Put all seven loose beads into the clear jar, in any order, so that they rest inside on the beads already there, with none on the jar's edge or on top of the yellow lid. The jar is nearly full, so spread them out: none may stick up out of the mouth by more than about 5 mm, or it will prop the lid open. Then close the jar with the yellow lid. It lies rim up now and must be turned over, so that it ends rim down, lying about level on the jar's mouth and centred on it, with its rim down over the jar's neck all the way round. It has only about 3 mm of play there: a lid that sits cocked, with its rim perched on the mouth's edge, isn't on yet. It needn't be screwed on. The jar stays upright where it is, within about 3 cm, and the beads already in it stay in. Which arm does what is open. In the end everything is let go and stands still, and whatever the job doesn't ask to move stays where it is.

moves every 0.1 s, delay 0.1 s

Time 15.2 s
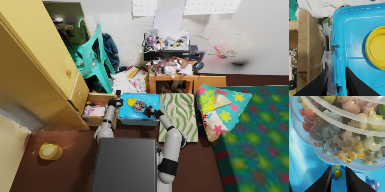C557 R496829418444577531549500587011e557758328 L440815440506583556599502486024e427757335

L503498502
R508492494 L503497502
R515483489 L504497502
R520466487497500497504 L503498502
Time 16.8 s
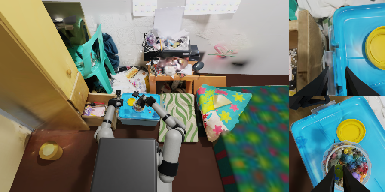C557 R483796425450582528548499588012e554746341 L440815440506583556599502486024e427757335

R500502498 L503498502
R500502498 L503497502
R500502498 L503497502
R500502497 L503498502
R500502497 L503498502
R500502498 L503497502
R500502498 L503497502
R500502498 L503498502
R500502498 L503498502
R500502498 L503497502
R500502497 L503497502
R500502497 L503498502
R499501498 L503498502
R499501498 L503497502
R499501498 L503497502
R500501498 L503498502
R499501498 L503498502
L503497502
R500501498 L503497502
R500501498 L503498502
L503498502
L503497502
R503505498 L503497502
R506509498 L503497502
R505511498 L503498502
R504513498 L503498502
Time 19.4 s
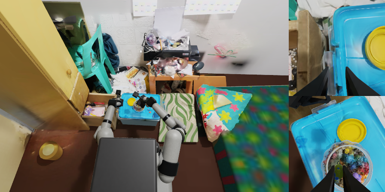C557 R483798425449582528547499588012e554746341 L440815440506583556599502486024e427757335

R502508499499500500514 L503497502
R500504499500500501508 L503497502
L503498502
L503498502
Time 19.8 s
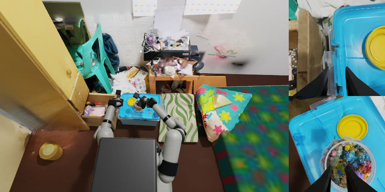C557 R484801424449582527547500588021e554747340 L440815440506583556599502486024e427757335

L503497502
L503497502
L503497502
R507492502500501499500 L503498502
R514483504499502499500 L503498502
R531484508498513499500 L503498502
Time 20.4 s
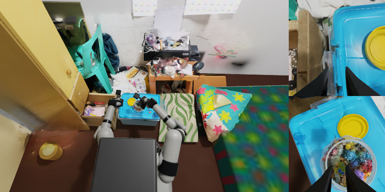C557 R486800424450582528548500588020e555748339 L440815440506583556599502486024e427757335

R545487513498524499500 L503497502
R548503511498530499500 L503497502
R542521502495531499500 L503497502
R535530500494531500507 L503498502
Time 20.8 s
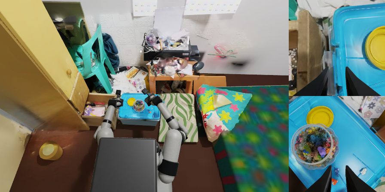C557 R505796430465583543575498566020e555752336 L440815440506583556599502486024e427757335

R530528504496531501507 L503498502
R529531507497529500509 L503497502
R528535507496527500505 L503497502
R516534507497516501505 L503498502
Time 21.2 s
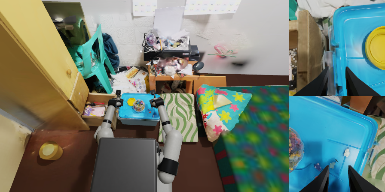C557 R522810432489586549597499523030e542762332 L440815440506583556599502486024e427757335

R505529511499508501500 L503498502
R499521511 L503497502
R498511511 L503497502
R498501509 L503498502
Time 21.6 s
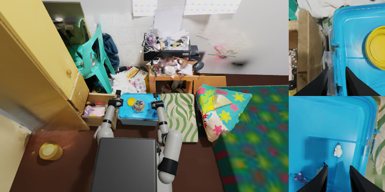C557 R524822434492587548599500517032e536762333 L440815440506583556599502486024e427757335

R499497505 L503498502
R500499502 L503497502
L503497502
L503498502
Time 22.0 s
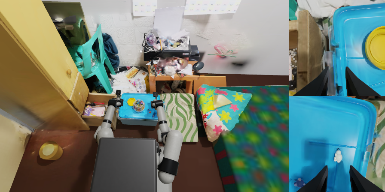C557 R523821436492587549599500516032e535761334 L440815440506583556599502486024e427757335

R499498501 L503498502
R499498501 L503497502
L503497502
L503498502
L503498502
L503497502
L503497502
L503498502
L503498502
L503497502
L503497502
L503498502
L503498502
L503497502
L503497502
L503498502
L503498502
L503497502
L503497502
L503497502
R499509506 L503498502
R498518512 L503498502
R497516510 L503497502
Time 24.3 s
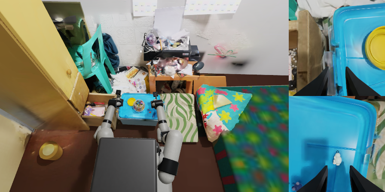C557 R524825438493587549599500516032e534760336 L440815440506583556599502486024e427757335

R496507506 L503497502
R496503506 L503498502
R497504506 L503498502
R498507503 L503497502
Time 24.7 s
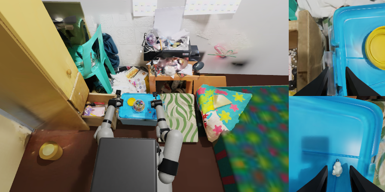C557 R523827440492587549599500516032e533757340 L440815440506583556599502486024e427757335

R498506503 L503497502
R498503503501499500476 L503498502
R497502503501499500476 L503498502
R498502501500499500488 L503497502
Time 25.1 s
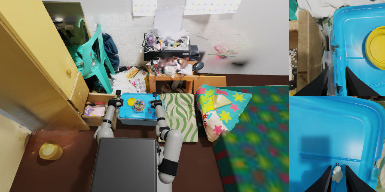C557 R523829441493587549599499516014e532755341 L440815440506583556599502486024e427757335

R498502499 L503497502
R496490498 L503498502
R493479497499498501500 L503498502
R480464496499484500500 L503497502
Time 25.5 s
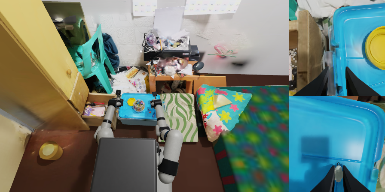C557 R522826442492587549599500517012e533755342 L440815440506583556599502486024e427757335

R473457494498472499504 L503497502
R473458493498467498500 L503498502
R477460496499466497500 L503498502
R473465494498465497500 L503497502
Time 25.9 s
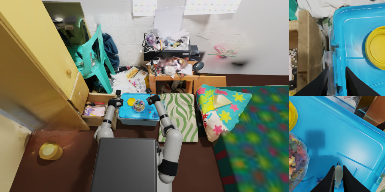C557 R508808439473588538581500559012e543748344 L440815440506583556599502486024e427757335

R470466495498464497500 L503497502
R466470495499466497500 L503498502
R462474494499467497500 L503498502
R461485493499475498500 L503497502
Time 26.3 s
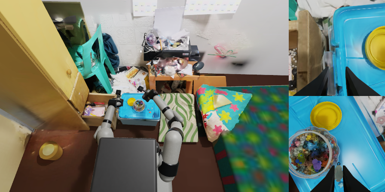C557 R495797438461590521548500588012e547734350 L440815440506583556599502486024e427757335

R459493493499483498500 L503497502
R472506493499491499500 L503498502
R487514495499497500500 L503498502
R499513497 L503497502
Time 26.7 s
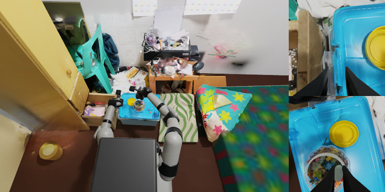C557 R481794436459590513528499596012e540728354 L440815440506583556599502486024e427757335

R504510497 L503497502
R501503500 L503498502
R501502500 L503498502
R502502500 L503497502
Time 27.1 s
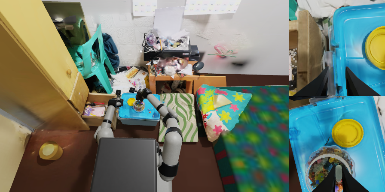C557 R481797435459591511528501596007e540729354 L440815440506583556599502486024e427757335

R502502500 L503497502
R501502500 L503498502
R501502500 L503498502
R501502500 L503497502
R501502500 L503497502
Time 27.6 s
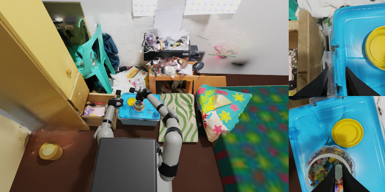C557 R481797435459591511528501596012e540729354 L440815440506583556599502486024e427757335

R501502500 L503498502
L503498502
L503497502
R500500500500500500504 L503497502
L503498502
L503498502
L503497502
L504497502
L503498502
L503498502
L503497502
L503497502
L503498502
L503498502
L503497502
R501503500 L504497502
R502506500 L503498502
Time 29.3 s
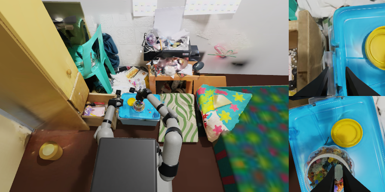C557 R481797435459591512528500596012e539729354 L440815440506583556599502486024e427757335

R501507500 L503498502
R501507501 L503497502
R500505500500499500514 L503497502
R498501500501499500508 L503498502
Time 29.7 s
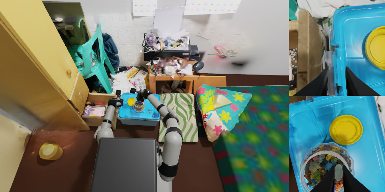C557 R483800436460591512528500596015e539730354 L440815440506583556599502486024e427757335

R497498501 L503498502
L503498502
L503497502
R498499500 L503497502
